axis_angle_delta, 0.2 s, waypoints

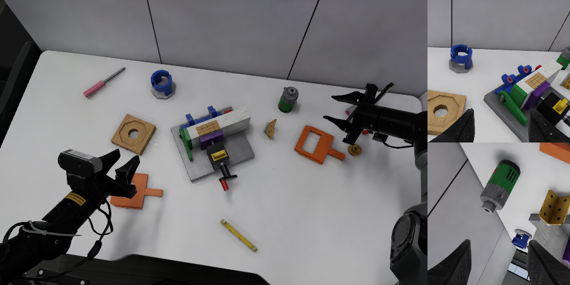R 530 -276 158, 45 66 -60, -88 23 -42, 45. L 301 179 215, 86 -28 -42, -21 -96 21, 44. Camera 101 -46 870, 38 6 -92, 16 -99 0

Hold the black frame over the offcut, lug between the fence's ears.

right position: 1.2 -3.8 1.2; rotation: 0.67 0.28 -0.69 12.2; gripper: 4.5
left position: 0.0 0.0 0.0; gripper: 4.3
